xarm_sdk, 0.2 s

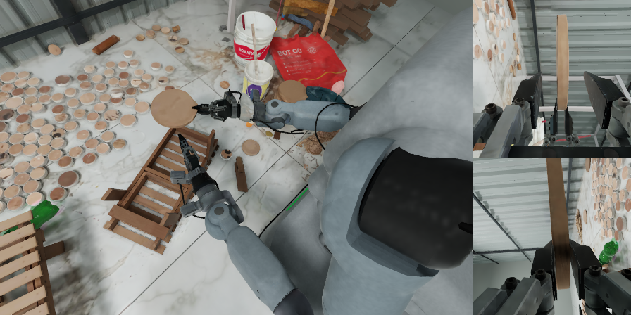R 500 84 300, 65 76 0, 1 0 -100, 13. L 432 199 297, 96 -26 0, 0 0 100, 39. Camera 84 395 933, 25 -40 -88, -69 -71 13
right.set_servo_cartesian([499.9, 84.4, 300.0, -89.9, -0.3, -40.9])
right.set_gripper_position(112)
left.set_servo_cartesian([432.1, 199.1, 297.3, 90.2, 0.0, 74.7])
left.set_gripper_position(328)

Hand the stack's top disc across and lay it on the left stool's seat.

right.set_servo_cartesian([498.5, 88.1, 298.0, -90.0, 0.1, -40.6])
right.set_gripper_position(0)
left.set_servo_cartesian([432.1, 199.1, 297.3, 90.2, -0.1, 74.7])
left.set_gripper_position(320)
